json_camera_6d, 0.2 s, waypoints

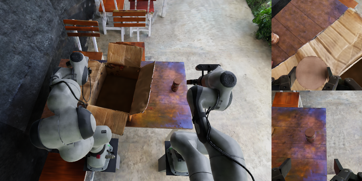R 382 -49 993, 3 -1 100, 100 0 -3, 87. L -388 -92 1178, -20 24 95, 78 -55 30, 63. Camera 1242, 0 -49 -87
{"right": {"position": [0.382, -0.049, 0.993], "rotation": [0.003, -1.000, -0.010, 1.000, 0.003, -0.031], "gripper": 0.087}, "left": {"position": [-0.388, -0.092, 1.178], "rotation": [-0.598, -0.798, 0.080, 0.777, -0.552, 0.302], "gripper": 0.063}}

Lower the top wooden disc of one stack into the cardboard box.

{"right": {"position": [0.382, -0.049, 0.993], "rotation": [0.003, -1.000, -0.011, 1.000, 0.003, -0.031], "gripper": 0.087}, "left": {"position": [-0.347, -0.095, 1.178], "rotation": [-0.587, -0.804, 0.092, 0.786, -0.540, 0.301], "gripper": 0.040}}
